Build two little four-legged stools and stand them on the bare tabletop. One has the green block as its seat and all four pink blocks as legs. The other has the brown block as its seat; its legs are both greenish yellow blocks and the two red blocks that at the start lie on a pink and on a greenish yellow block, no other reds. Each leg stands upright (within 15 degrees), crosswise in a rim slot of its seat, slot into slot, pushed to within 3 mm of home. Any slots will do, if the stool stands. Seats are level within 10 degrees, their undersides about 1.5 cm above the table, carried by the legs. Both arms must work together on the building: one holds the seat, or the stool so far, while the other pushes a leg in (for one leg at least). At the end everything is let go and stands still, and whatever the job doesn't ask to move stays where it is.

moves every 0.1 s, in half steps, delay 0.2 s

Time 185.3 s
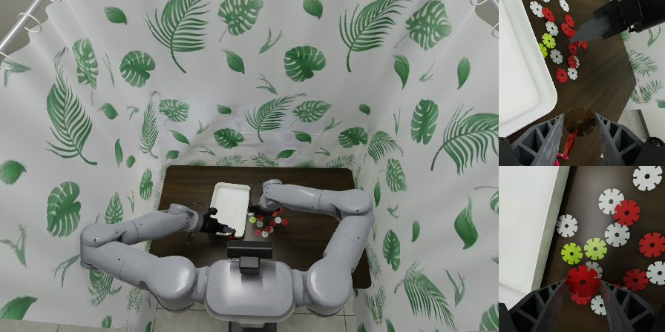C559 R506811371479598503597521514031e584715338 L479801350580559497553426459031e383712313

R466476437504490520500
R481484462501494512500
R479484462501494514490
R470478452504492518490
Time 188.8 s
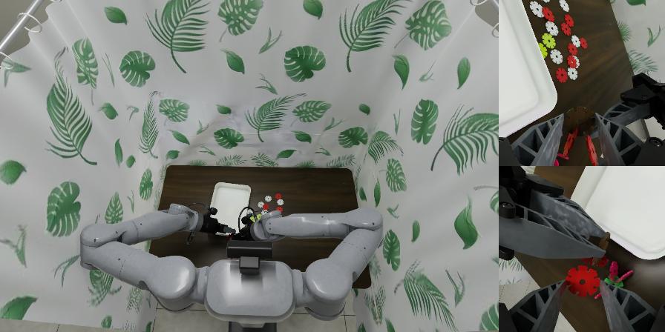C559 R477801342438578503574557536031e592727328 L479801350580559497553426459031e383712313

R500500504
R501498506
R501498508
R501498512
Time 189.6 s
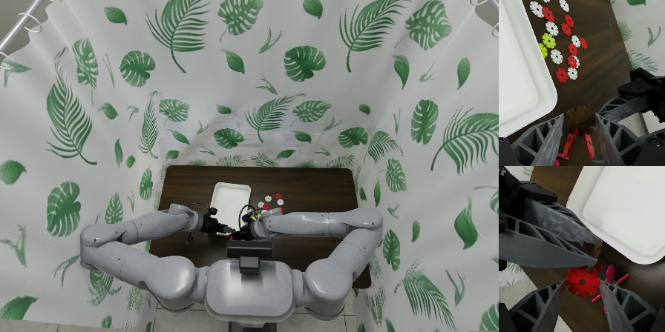C559 R478801344438578503574557536031e592727328 L478801351580559497553426459031e383712313

R501496512
R501498512502502500490
R501498512502502500504
R501498512
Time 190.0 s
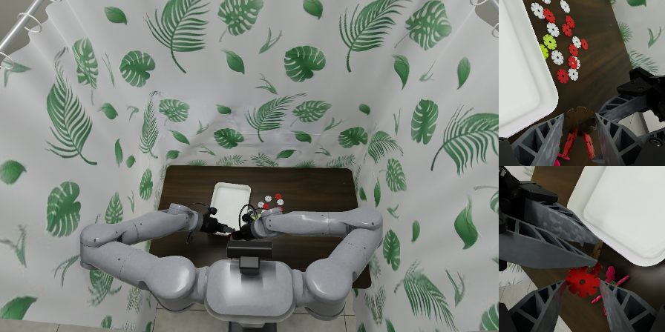C559 R478801345437578502573558536031e592727328 L478801351580559497553426459031e383712313

R501498510
R501498510 L502502496
R501498510 L502502496
R501498508 L502502496
R501498508502502500490 L502502496
R501498508 L502502496
R501498508502502500504 L501502494
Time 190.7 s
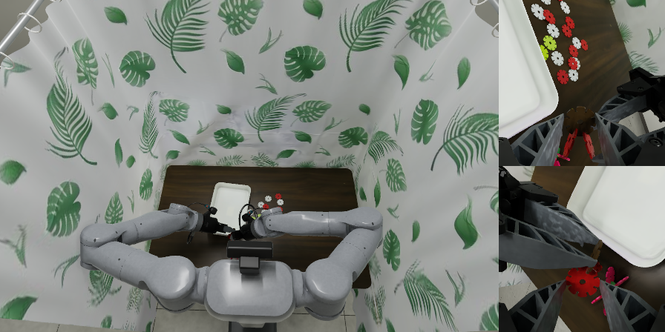C559 R478801345437578502573558536031e591727328 L478801351580559497553426459031e383712313

R501498508 L501502494
R501498508 L499502494
R501498506 L499502494
R501498506 L501502494
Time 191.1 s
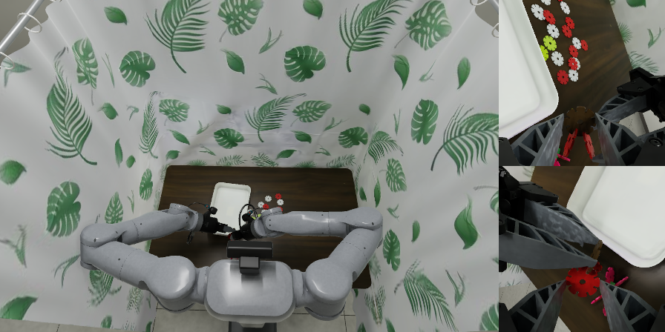C559 R478801345438578503574558536031e591727328 L478801351580559497553426459031e383712313

R501498508 L501502494
R501498508 L499502494
R500498498 L499502494
R499498492 L501502494
R497498486 L499502494
R499500486 L500502496
R497500486
R497500490
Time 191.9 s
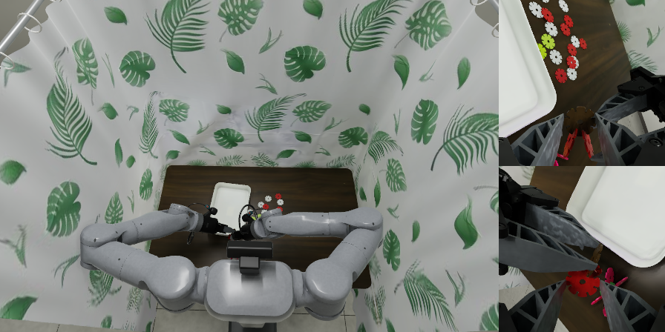C559 R478801345438578505574557536031e592727328 L479801350581559496553426459031e383712313

R497500490
R497500492
R498500496
R498500502
R499500506
R499498510
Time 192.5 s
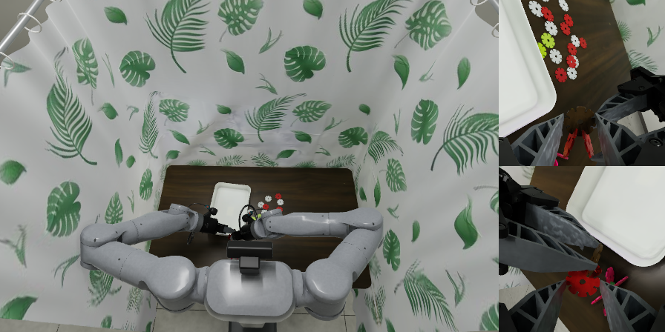C559 R478801345438578504574557536031e592727328 L479801350581559496553426459031e383712313

R501498508
R501498506
R500498504
R500498504500500500490
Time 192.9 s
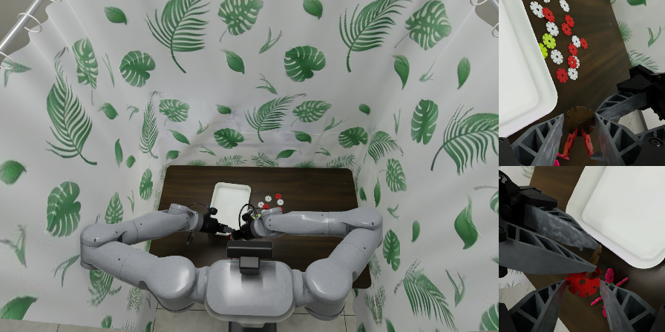C559 R478801346438578503574557536031e591727328 L479801351580559497553426459031e383712313

R500498504500500500504
R500498504
R500498504
hold
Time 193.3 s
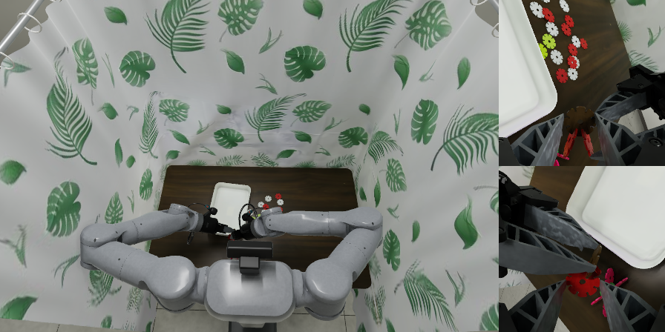C559 R478801346438578503574557536031e591727328 L479801351580559497553426459031e383712313

hold
R500500498500500500490
R499502494
R499502494500500500514
R499502494500500500510
R499502490498500500505
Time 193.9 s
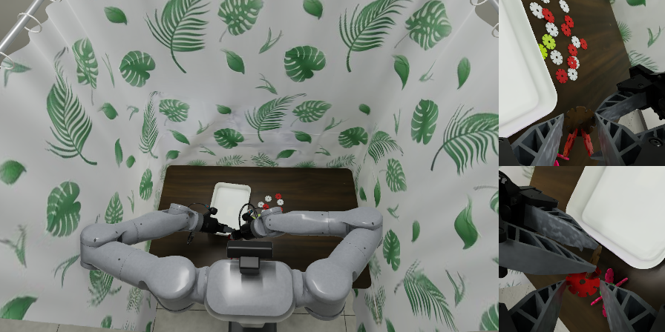C559 R478801346438578504574557536033e591727328 L479801351580559497553426459031e383712313

R501504486 L501498506
R501504486 L501498506
R501506486 L500498504
R505498484 L500498504
R511490483
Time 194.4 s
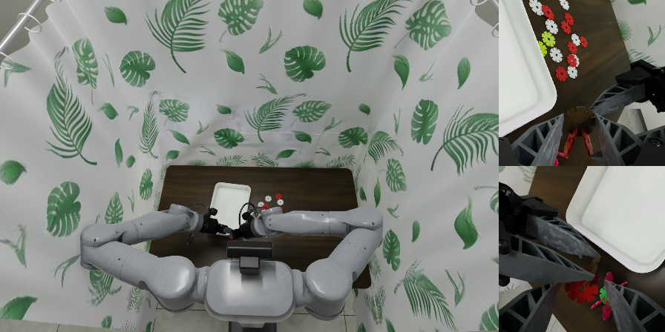C559 R478801347437578505574557536040e592727328 L479801350580559496553426459031e383712313

R530482471495510490500
R545476460492522481500
R527478470495514488500
R529494506493514489500 L498500500536526499500
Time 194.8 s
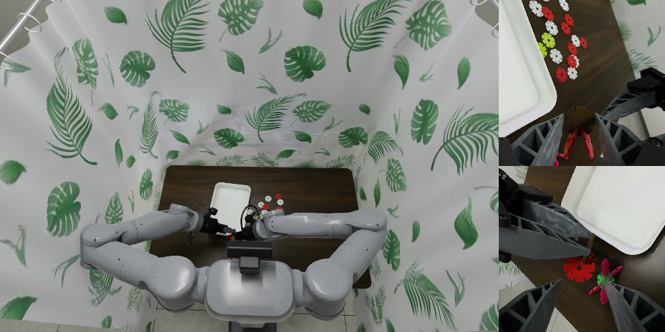C559 R482799342442582506579554529040e594725326 L479801350580559496553426459031e383712313

R545510536490524481500 L498500500572552496500
R541516557492526479500 L500500496578558497500
R532520564492526479500e481510516 L500502496576556497500
R514510543495516488500e485512511 L502500496544534498500
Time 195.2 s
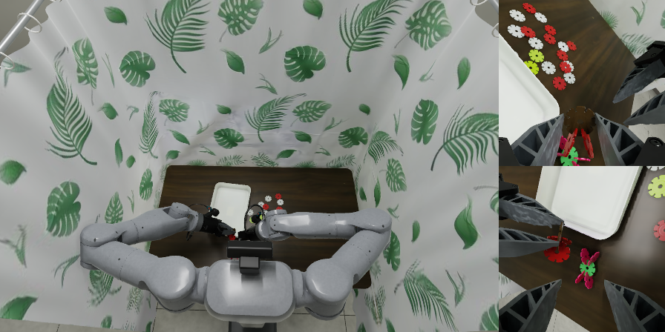C559 R490799344454588507588545513040e595724326 L479801351581559497537446425031e383712313

R511514537493516489500 L500502496544534500500
R524522548490522481500 L500502498570552498500
R514512541495514488500 L500500498546534498500e497508492
R512512543495514488500 L500502496544534498500e497510490
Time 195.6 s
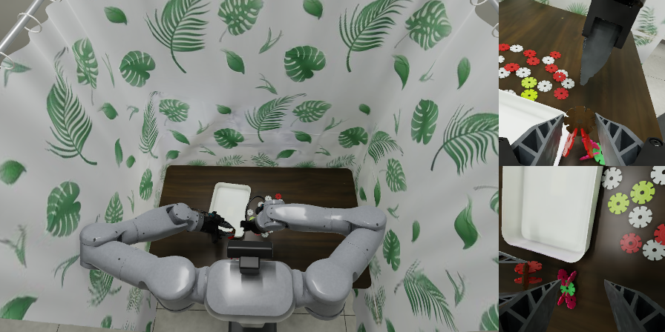C559 R496803354467594508594534497040e592725329 L478801351580559497507487401031e383712313

R523520552490522481500 L500502496568550498500
R514512543495516488500 L500502498544534498500
R512510543495514488500e473514514 L500500498544534498500
R523518552492522481500e462516519 L500502500570550498500
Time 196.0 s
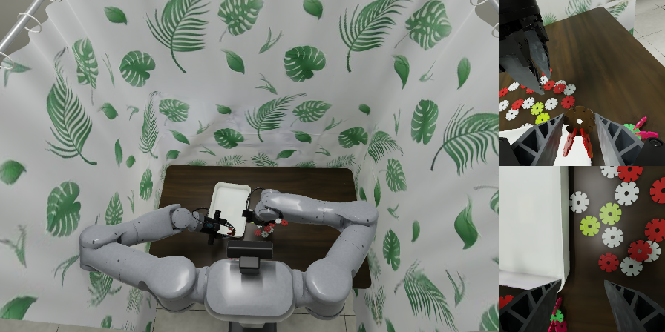C559 R500806363478597507596523483040e586725333 L479801351580559497477526406031e383713312

R509516535495516488500 L502498498546534498500
R507522530493514489500 L500500496542532498500
R515530537491518485500 L500500498558542497500
R511526535493516487500 L500500496546534498500
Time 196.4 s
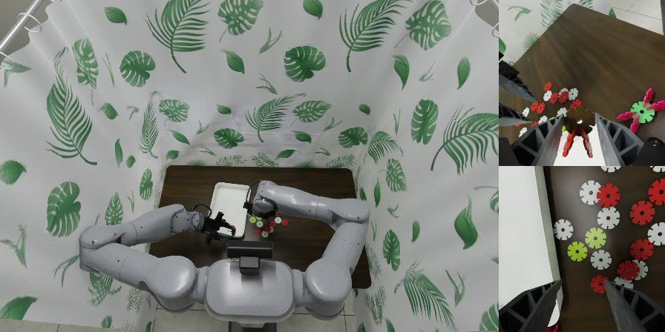C559 R504809372489599505595512470040e581727336 L479801351580560497454559433031e383713311

R503528516495510492500 L500500496520516498500
R501532506498504496500
R500532502498502496500
R500526500
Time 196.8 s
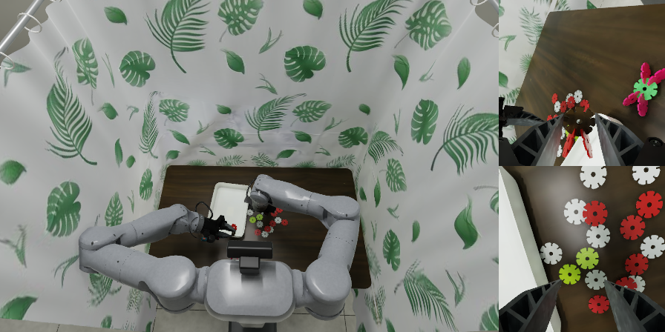C559 R507814378497600501592503460040e575729339 L479801351581559497445573460031e382713311

R500520500498502498500
R500518500
R498516500
R500516498498500498500
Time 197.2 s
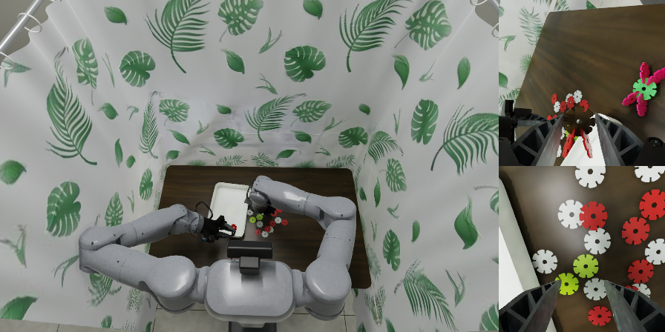C559 R507819379499600500591501459040e572730339 L479801350581559497445573460031e382713311

R500516500
R500514498500502498500
R498510498
R498506496
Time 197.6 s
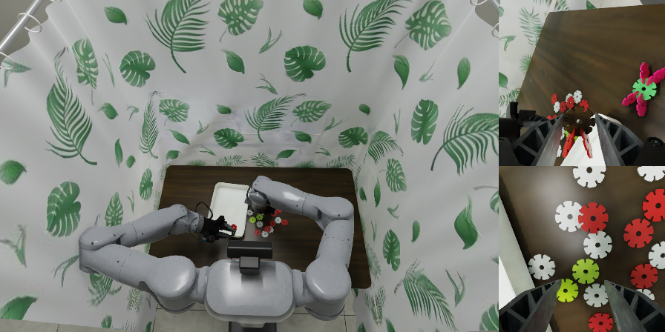C559 R507821379500600500591500458040e571731339 L479801350581559497445573461031e382713311

R498504498
hold
hold
R500502496
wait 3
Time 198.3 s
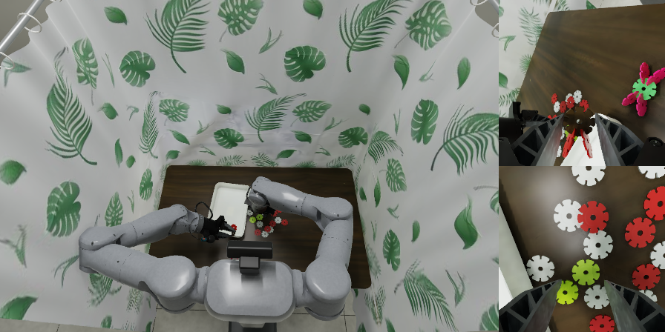C559 R507822379500600500590500457040e570732339 L479801350581559497445573461031e382713311

hold
R502510498500494500500
R504520496500490500500
R504522496498492500500
R502516496498494500500
R500512498
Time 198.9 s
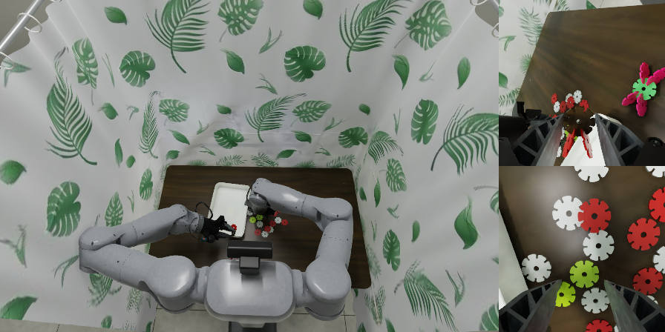C559 R508825378500600500592500461040e570732339 L479801350581559497445573461031e382713311

R500510498
R500512498
R500510500
R498508500
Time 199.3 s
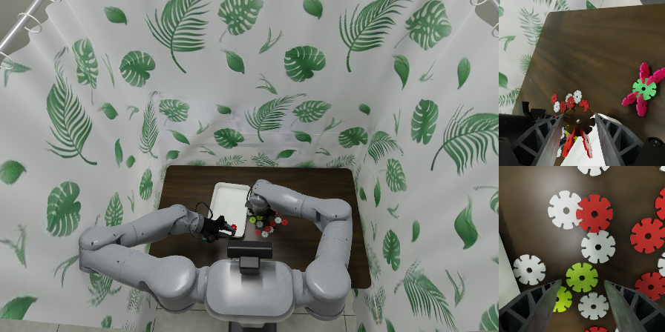C559 R508827378500600499593500463040e570733339 L479801350581559497445573461031e382713311

R498506500
R498506498
R498504498500498500483
R498504498500498500483
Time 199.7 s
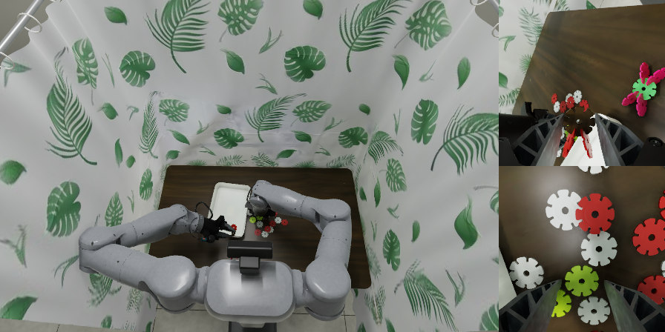C559 R508828378500600499593500463040e569734339 L479801350581559497445573461031e382713311

R500500498500500500491
R500500498500500500494
R500500498500500500494
R500500500500500500494
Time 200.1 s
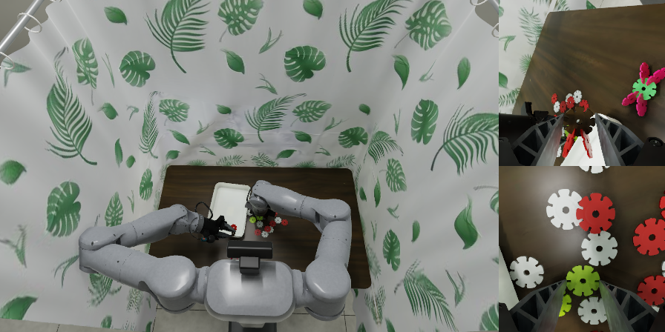C559 R508828378500600500593500464030e569734339 L479801350581559497445573461031e382713311

R500500500500500500504
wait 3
R500490500
R500478498
R498448502505490506500
R499426506507482511500
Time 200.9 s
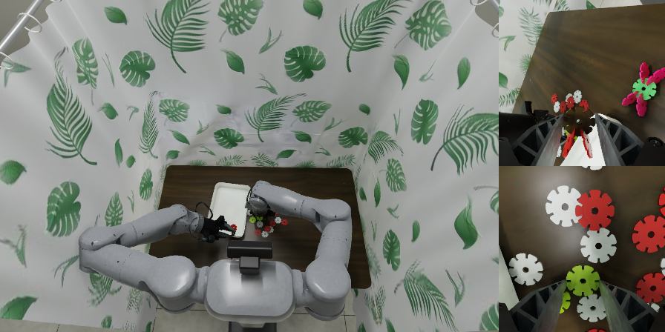C559 R508828377500600499593500464030e571733339 L479801350581559497445573461031e382713311

R498424500511476515500
R495432490514472517500
R490448473512470517500
R485456465512470517500
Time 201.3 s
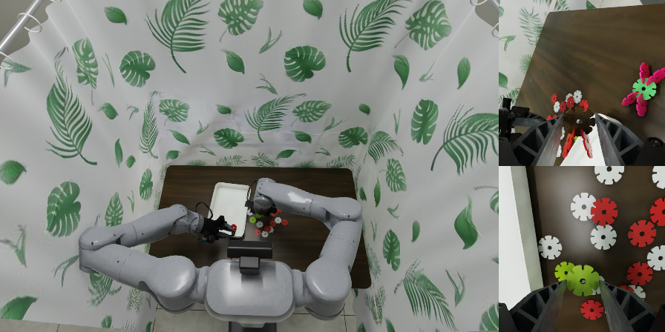C559 R506815376491600504597509479030e578728337 L479801350581559497445573461031e382713311

R480466456511470515500e542502470
R478472450513470515500e537506469
R473478442512470517500
R477480442509468515500
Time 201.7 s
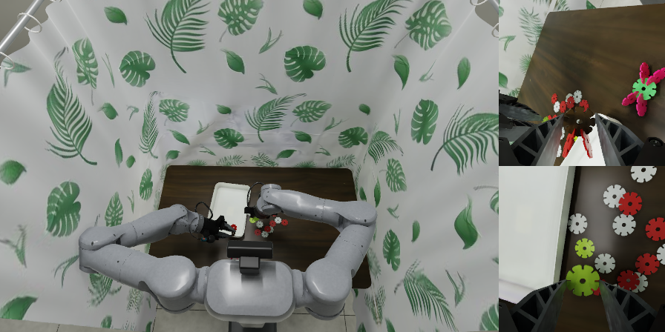C559 R502807368478597510598522503030e587726332 L479801350581559497445573461031e382713311

R479480444509468515500
R477478446510470517500
R477480446509470515500
R479480444511470515500
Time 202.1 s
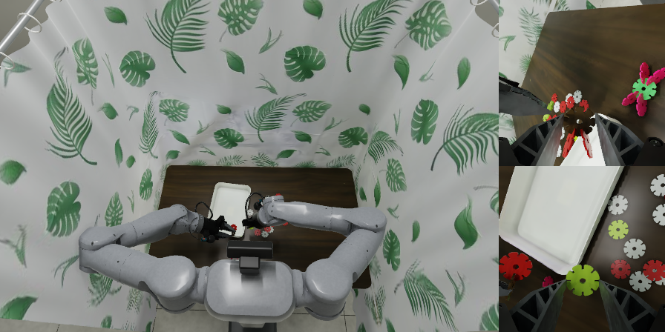C559 R496802357464593511591532527030e593726327 L479801350581559497445573461031e382713311

R477480444511470515500e523510468
R479480444509470515500e520512470
R469482448510470517500
R468488457509474513500
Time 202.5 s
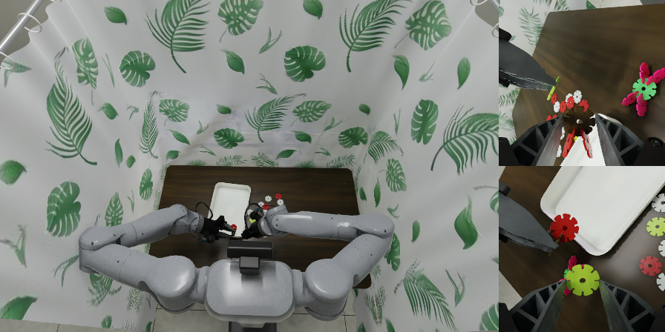C559 R491798346451587509577539550030e597726322 L479801350581559497445573461031e382713311

R479496470505484508500
R479506490500490504500
R476512504500494504500
R475512508
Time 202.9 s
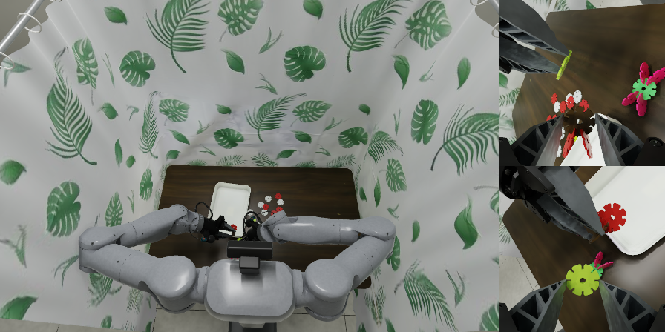C559 R486796339443582505565542564030e598728320 L479801350581559497445573461031e382713311

R480512506500496502500
R484508505
R486508505
R486508503502498500500
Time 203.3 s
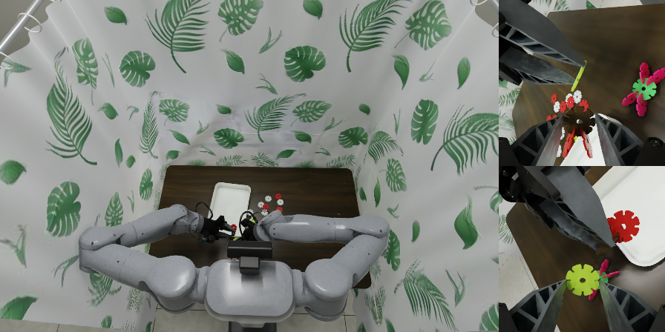C559 R482798340441581504562543566030e595730323 L478801350581559497445573461031e382713311

R486508503
R486506503500498502500
R490504503
R496502502
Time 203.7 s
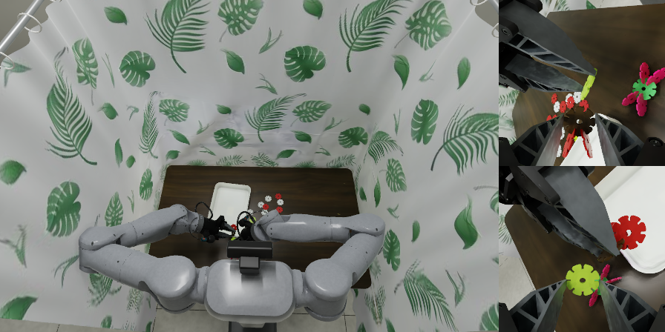C559 R479799341441580503561542567030e593731324 L478801350581559497445573461031e382713311

hold
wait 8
R498504502502500496500
R498508504503500494500
R498506504
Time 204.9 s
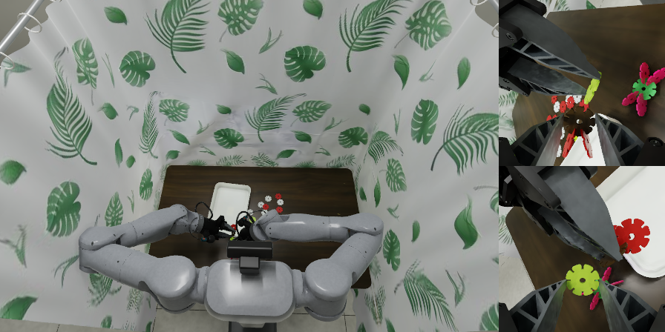C559 R478800341441581503561542567030e592732325 L478801350581559497445573461031e382713311

R500502504
R501500506
R501500506
R501500508
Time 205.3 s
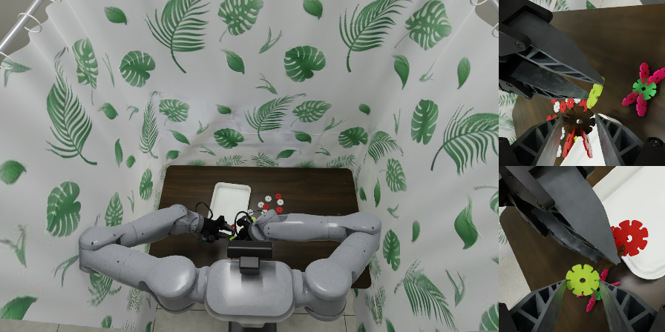C559 R478801342442582504562540567030e591732326 L478801350581559497445573461031e382713311

R501498510
R501498512
R501498514
R502496518
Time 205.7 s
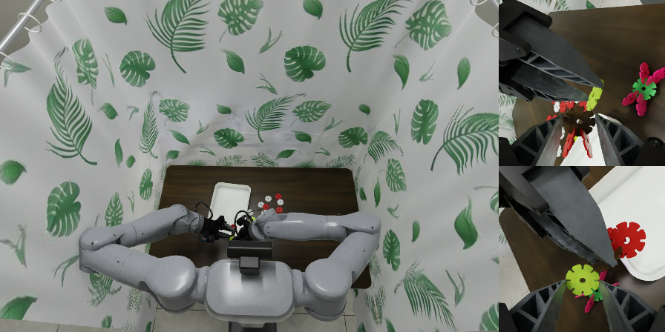C559 R478801343442582504562540567030e591732326 L478801351581559497445573461031e382713311

R502496522
R502496520
R504498518 L502500496
R504498518 L502500496
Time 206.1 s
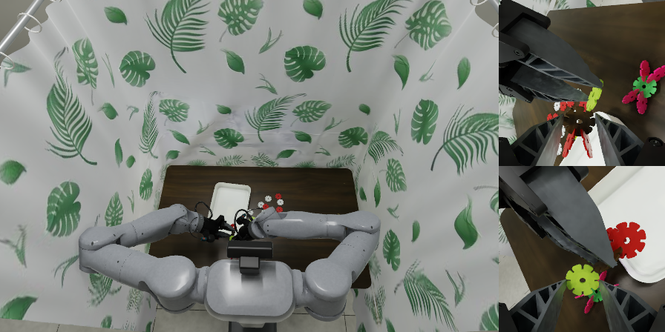C559 R478801343442582502561541568030e590732327 L478801351580559497445573461031e382713311

R504498518 L502500496
R504498518 L502500496
R504498518
R503498516
R503498516
R503498514
R503500506
hold
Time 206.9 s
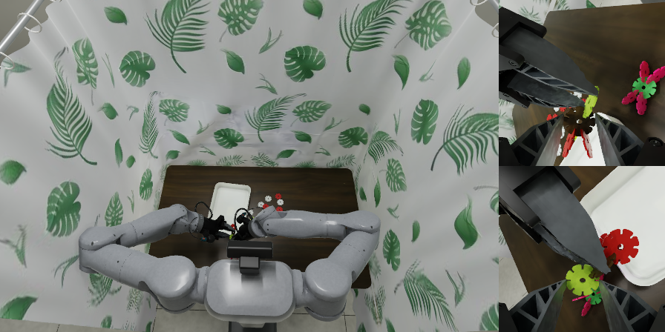C559 R478801345442582503561541568030e590731327 L478801351581559497445573461031e382713311

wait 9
R502500498
R502500496
R500500496500500500514
R500500496500500500507
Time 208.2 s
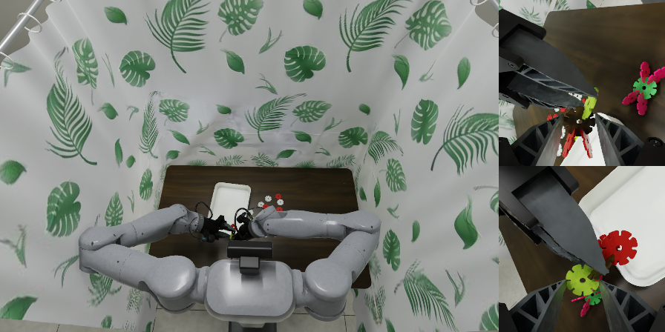C559 R478801345442582504562540568030e590731327 L478801351581559497445573461031e382713311

R499502494
R499502490 L499500506
R499502492 L499500506
R499502492 L499500506
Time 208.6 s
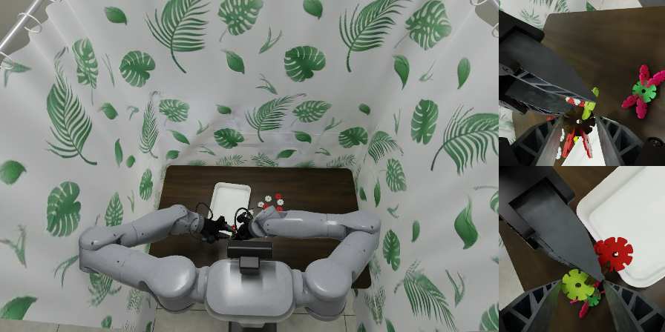C559 R478801346443582505562539568038e591731327 L479801350581559496445573461031e382713311

R499502492 L499500506
R505494490 L498500504
R509486489
R524478476501488492500
R537472461507476483500
R541484488508472479500 L500498502536524499500
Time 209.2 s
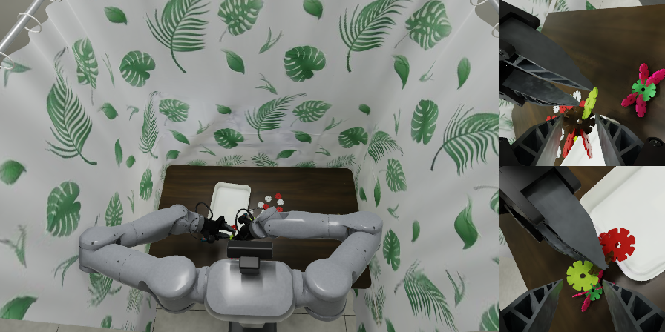C559 R480800343444583503561539569037e592730326 L479801350581559496444573461031e382713311

R542498520508470479500 L500500502572552498500
R533512551510472479500 L500500496578560497500
R521518560510472479500 L500500496580560495500
R513522563508472479500e451452554 L500500498544534496500
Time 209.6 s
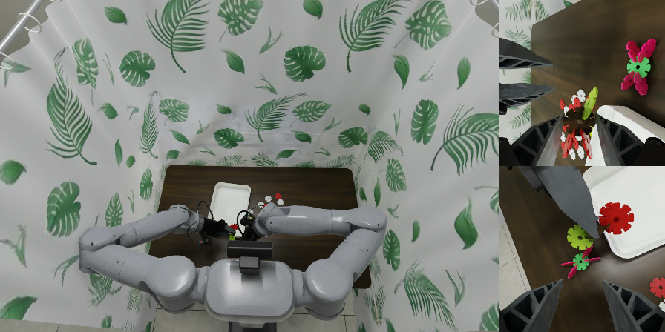C559 R489798343457590498551526582037e592724329 L479801351580560497440580502031e382713310

R513522563508472479500e445442557 L498502496508506499500
R518520569512470477500
R516520567510470477500 L500502496
R513520563508470477500 L500502496
